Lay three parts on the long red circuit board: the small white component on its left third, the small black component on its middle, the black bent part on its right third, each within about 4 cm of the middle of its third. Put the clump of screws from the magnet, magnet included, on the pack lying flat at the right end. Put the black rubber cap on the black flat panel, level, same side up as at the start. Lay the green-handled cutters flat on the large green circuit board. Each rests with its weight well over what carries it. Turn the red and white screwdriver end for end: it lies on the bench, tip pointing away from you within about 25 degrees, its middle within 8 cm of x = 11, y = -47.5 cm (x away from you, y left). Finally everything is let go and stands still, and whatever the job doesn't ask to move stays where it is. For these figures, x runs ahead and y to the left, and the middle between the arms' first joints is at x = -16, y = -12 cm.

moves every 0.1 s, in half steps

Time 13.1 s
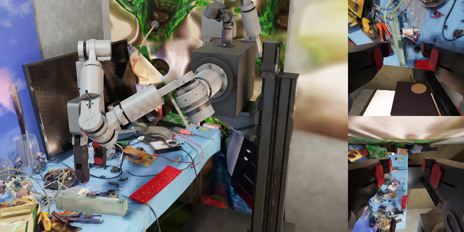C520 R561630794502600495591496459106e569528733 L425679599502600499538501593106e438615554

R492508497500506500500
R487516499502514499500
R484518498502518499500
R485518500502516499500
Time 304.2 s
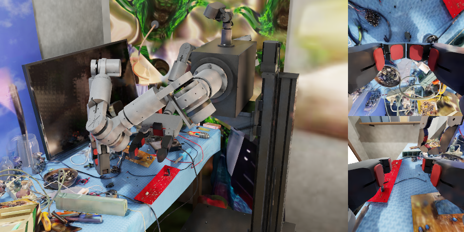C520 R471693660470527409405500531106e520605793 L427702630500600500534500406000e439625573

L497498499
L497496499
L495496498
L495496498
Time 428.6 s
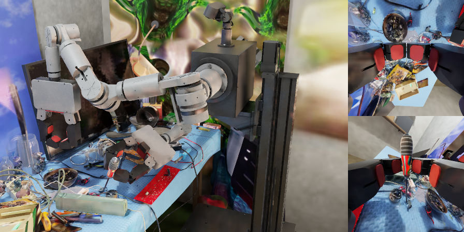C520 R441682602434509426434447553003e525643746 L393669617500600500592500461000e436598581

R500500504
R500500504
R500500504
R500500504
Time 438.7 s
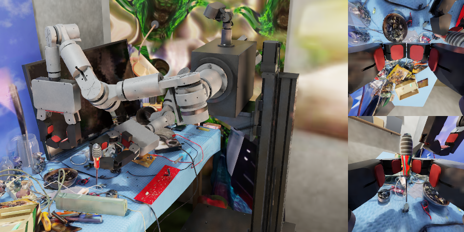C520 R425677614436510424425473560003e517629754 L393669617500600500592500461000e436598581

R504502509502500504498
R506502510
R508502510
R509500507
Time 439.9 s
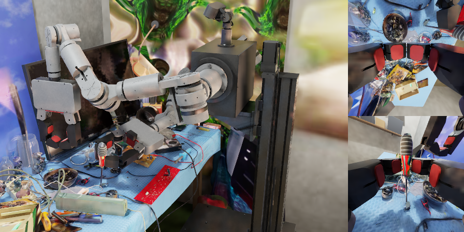C520 R430677617436510424425472560003e517630758 L393669617500600500592500461000e436598581

R503500503
R503500503
R505500502
R505500502
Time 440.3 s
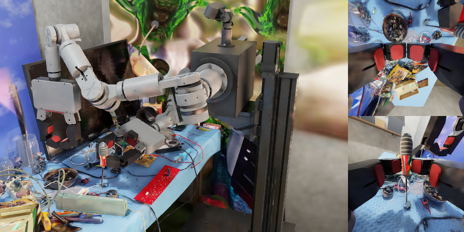C520 R431677618436510424425472560003e517631759 L393669617500600500592500461000e436598581

hold
R503500501
R503502503
R503500503
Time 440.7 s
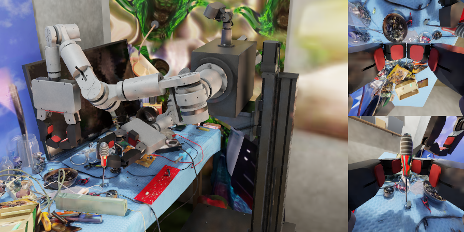C520 R431677618436510424425472560003e517631760 L393669617500600500592500461000e436598581

R503500503
hold
hold
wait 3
R492498497498500496498
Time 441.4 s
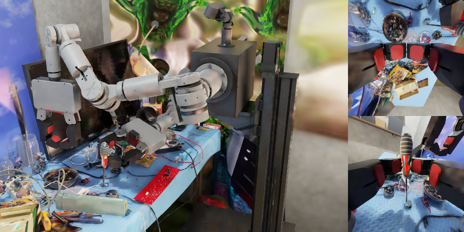C520 R432677618436510424425473560003e517631760 L393669617500600500592500461000e436598581

R484498493495500493498
R481498497495500493498
R481496501495500493498
R478496505495500493498
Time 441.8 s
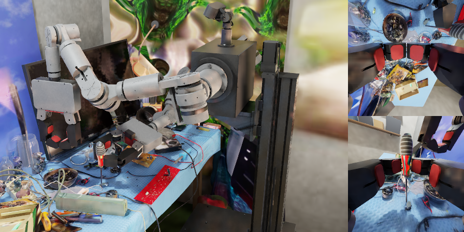C520 R427677619436511424424479561003e517629759 L393669617500600500592500461000e436598581

R478496505496500495498
R481498508496498495498
R482498509495498493498
R484498513496500495498
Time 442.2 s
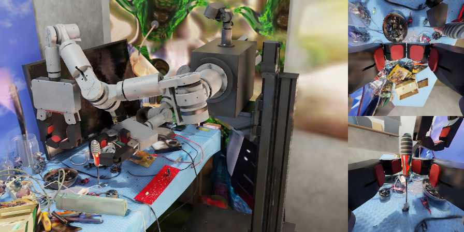C520 R423676620437511423423484561003e516627759 L393669617500600500592500461000e436598581

R484500513496500495498
R485500515496500495498
R485498515496500495498
R492500507e495486498
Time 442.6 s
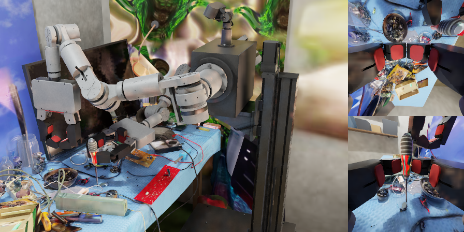C520 R420676623437511423422489562003e515625759 L393669617500600500592500461000e436598581

R496500510
R495498515498500496498
R496500512
R502500510497500497498
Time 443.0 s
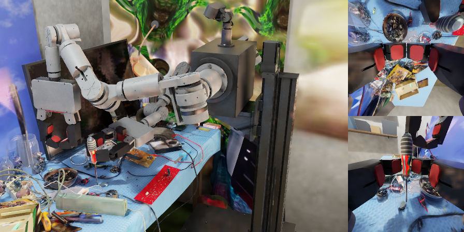C520 R420676625437511423422491562003e515623760 L393669617500600500592500461000e436598581

R506500509
R507500508498500496498
R505500507
R505500502
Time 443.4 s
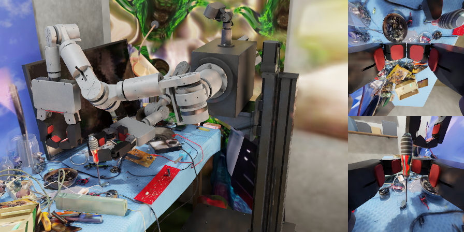C520 R421676626438511422422493562003e515623762 L393669617500600500592500461000e436598581

R507500501
R506500500
R506500500
R506500500497500499498
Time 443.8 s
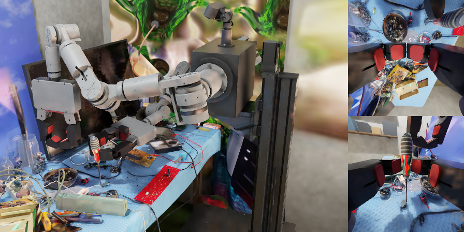C520 R423675626438511422422493562003e515623763 L393669617500600500592500461000e436598581

R504500500
R504500500
R504500500
R504500500
